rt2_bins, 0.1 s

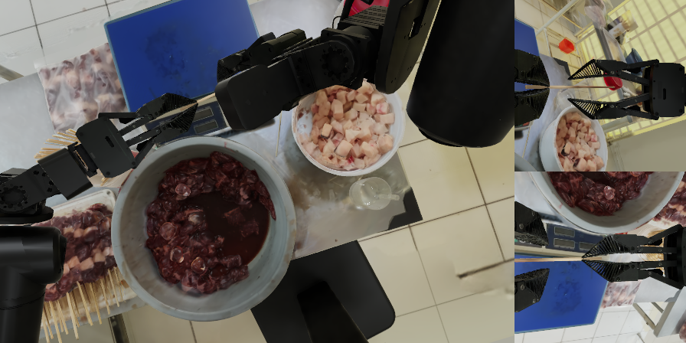R 500 -29 288, 38 49 -79, 91 -3 42, 30. L 504 36 287, 13 -93 -35, -91 3 -42, 2. Camera 327 -6 735, 7 -2 -100, -45 -89 -2

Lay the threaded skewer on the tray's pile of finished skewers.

0 127 127 131 128 128 128 174 128 128 128 128 128 128 255
